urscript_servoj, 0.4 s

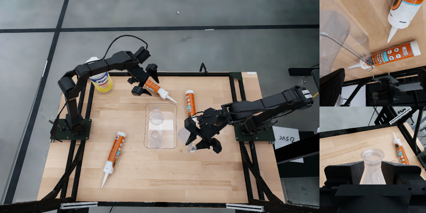R joints 14 71 57 -26 -17 132, -133 -119 233, -46 64 -61, 48 76 43, 32. L joints 38 110 91 -48 35 -122, 185 45 161, -27 -60 -76, 89 -46 5, 79. Camera -290 1 1029, 39 1 -92, 0 -100 -1
servoj([0.2462, 1.2462, 1.0028, -0.4602, -0.2944, 2.3028]) # right
rq_move(153) # right
servoj([0.6629, 1.9143, 1.5819, -0.8344, 0.6090, -2.1253]) # left
rq_move(3) # left

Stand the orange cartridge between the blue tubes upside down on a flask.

servoj([0.0606, 1.2874, 0.9507, -0.2181, -0.4177, 2.5058]) # right
rq_move(255) # right
servoj([0.7242, 2.1100, 1.7874, -1.0105, 0.5350, -1.9387]) # left
rq_move(2) # left
